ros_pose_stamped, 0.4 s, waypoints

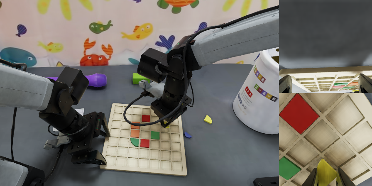R 217 -24 29, 2 1 -100, 61 -79 1, 22. L 145 159 21, -3 -53 -85, 99 -12 4, 80. Camera -151 123 521, 70 -11 -70, -9 -99 6
right_pose: {position: {x: 0.2171, y: -0.0243, z: 0.0293}, orientation: {x: -0.946, y: -0.323, z: -0.012, w: 0.000}}
right_gripper: {position: 0.0224}
left_pose: {position: {x: 0.1447, y: 0.1592, z: 0.0210}, orientation: {x: 0.722, y: 0.634, z: -0.195, w: 0.197}}
left_gripper: {position: 0.0796}

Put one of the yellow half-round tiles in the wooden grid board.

right_pose: {position: {x: 0.2245, y: -0.0177, z: 0.0358}, orientation: {x: -0.949, y: -0.315, z: -0.024, w: 0.003}}
right_gripper: {position: 0.0178}
left_pose: {position: {x: 0.1318, y: 0.1777, z: 0.0014}, orientation: {x: 0.737, y: 0.638, z: -0.166, w: 0.152}}
left_gripper: {position: 0.0804}
